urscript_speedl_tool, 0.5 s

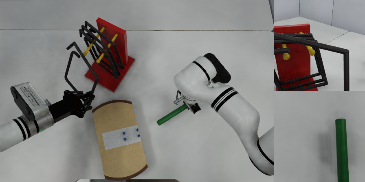R 184 816 251, 14 99 9, 53 0 -85, 18. L -136 699 239, 66 49 57, 66 -3 -75, 8. Camera 864, 1 94 34, 100 -1 0

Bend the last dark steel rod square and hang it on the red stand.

speedl(in_tool([0.001, -0.001, 0.000, 0.00, 0.00, 0.00]), a=5) # right
rq_move(255) # right
speedl(in_tool([0.029, -0.029, 0.079, 0.11, 0.27, -0.39]), a=5) # left
rq_move(255) # left
